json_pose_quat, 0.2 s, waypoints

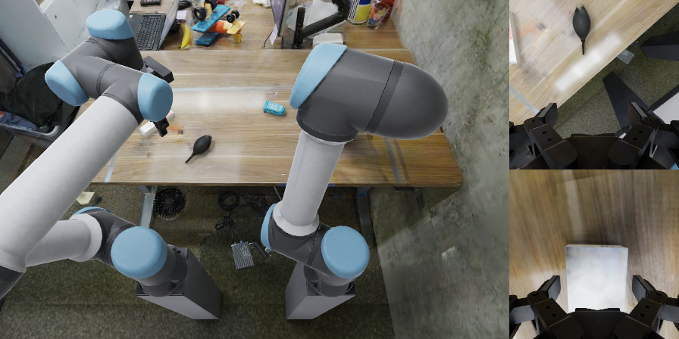R 504 -340 36, 0 0 -100, -99 16 0, 85. L 325 247 296, -3 1 -100, -67 -74 1, 85. Camera -198 -48 918, 52 2 -86, 0 -100 -2
{"right": {"position": [0.504, -0.340, 0.036], "rotation": [0.001, 0.649, -0.761, 0.002], "gripper": 0.085}, "left": {"position": [0.325, 0.247, 0.296], "rotation": [0.000, -0.932, 0.361, 0.016], "gripper": 0.085}}

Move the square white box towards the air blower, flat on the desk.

{"right": {"position": [0.504, -0.340, 0.032]}, "left": {"position": [0.325, 0.247, 0.295]}}
